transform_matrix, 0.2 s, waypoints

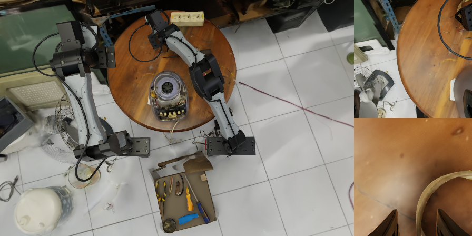R 498 91 26, 42 23 -88, 48 -88 0, 37. L 284 272 306, 48 0 -88, 0 -100 0, 98. Camera -89 2 1104, 19 0 -98, -1 -100 0
right matrix: 0.772 0.480 0.416 0.498 0.422 -0.877 0.227 0.091 0.474 0.000 -0.880 0.026; gripper: 0.037
left matrix: 0.879 0.001 0.477 0.284 0.002 -1.000 -0.002 0.272 0.477 0.002 -0.879 0.306; gripper: 0.098

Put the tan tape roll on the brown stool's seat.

right matrix: 0.772 0.481 0.415 0.498 0.424 -0.877 0.226 0.091 0.473 0.002 -0.881 0.026; gripper: 0.036
left matrix: 0.878 0.000 0.478 0.284 0.001 -1.000 -0.003 0.272 0.478 0.003 -0.878 0.306
